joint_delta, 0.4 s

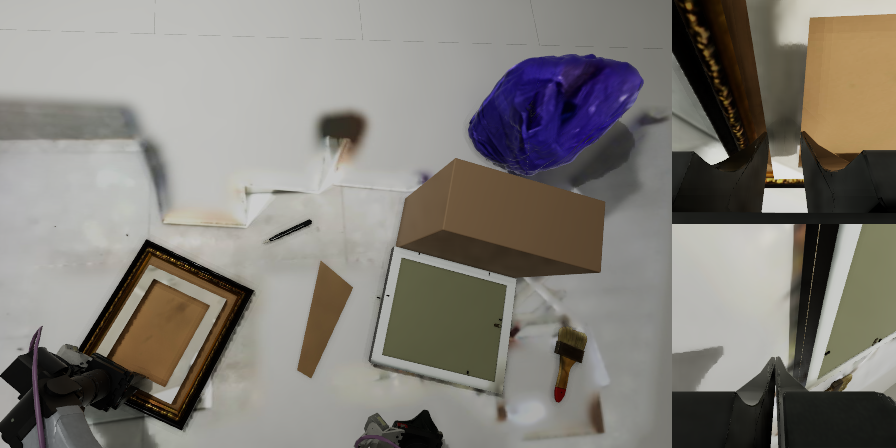R joints 66 79 47 -53 32 -11, 166 -95 77, 51 -15 -85, 82 -22 53, 0. L joints 52 134 115 -72 0 -11, 260 551 34, -2 -3 -100, 89 -46 0, 24. Camera 451 209 893, 19 -13 -97, -2 -99 13

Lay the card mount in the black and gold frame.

R500498504498503501500 L499506501499504500488
